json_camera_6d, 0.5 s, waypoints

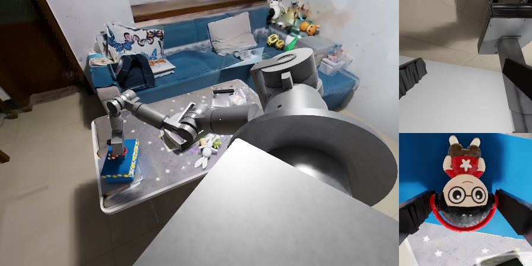R -405 99 980, -19 69 70, -23 -72 65, 71. L -694 578 507, 59 78 22, 61 -60 52, 96. Base. Head -52 48. Camera 918, -1 -66 -75
{"right": {"position": [-0.405, 0.099, 0.980], "rotation": [-0.954, 0.039, -0.299, -0.234, -0.722, 0.651], "gripper": 0.071}, "left": {"position": [-0.694, 0.578, 0.507], "rotation": [-0.536, 0.176, 0.825, 0.605, -0.601, 0.522], "gripper": 0.096}, "base": [0.000, 0.000, 0.000], "head": [-0.916, 0.839]}

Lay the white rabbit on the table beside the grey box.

{"right": {"position": [-0.405, 0.095, 0.975], "rotation": [-0.954, 0.041, -0.298, -0.235, -0.721, 0.652], "gripper": 0.080}, "left": {"position": [-0.694, 0.578, 0.507], "rotation": [-0.536, 0.177, 0.825, 0.605, -0.601, 0.522], "gripper": 0.096}, "base": [0.000, 0.000, -0.001], "head": [-0.915, 0.839]}
